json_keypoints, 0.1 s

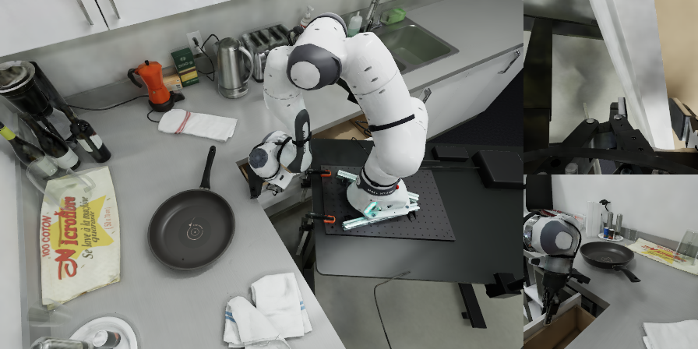R 304 -139 169, -27 -31 -91, 20 -94 26, 40. Camera 359 527 1218, 3 -56 -83, -100 -5 0
{"arm": {"points": [337.1, -102.4, 278.8, 298.2, -111.3, 161.8, 310.3, -167.5, 177.1]}}

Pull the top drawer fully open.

{"arm": {"points": [337.3, -92.0, 277.7, 300.9, -100.6, 159.9, 312.7, -156.7, 175.3]}}
